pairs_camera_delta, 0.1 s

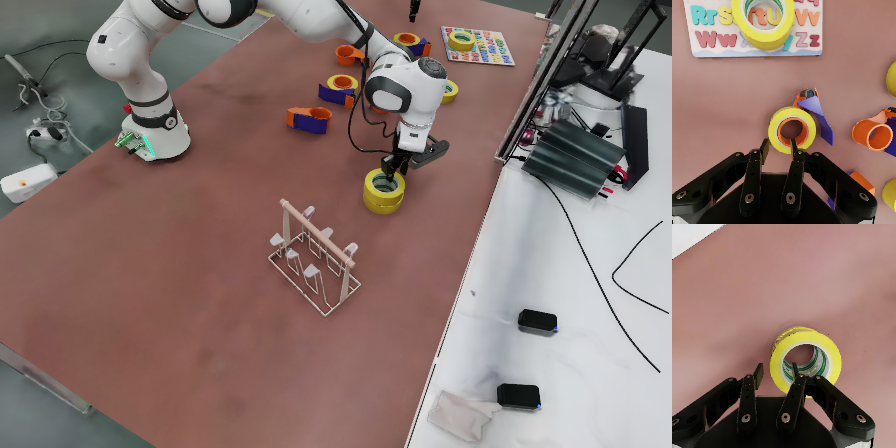R 178 -146 1114, -8 59 80, -81 43 -40, 52. L 329 -893 1631, -7 68 73, -10 73 -68, 41. Camera 873, 6 -59 -80

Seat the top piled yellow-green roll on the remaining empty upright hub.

R: position x=+5 y=+3 z=+1 rotation rx=+0.1 ry=+1.0 rz=-0.6 grip=-3 | L: position x=-31 y=+32 z=-58 rotation rx=-10.5 ry=-10.0 rz=-1.6 grip=-1
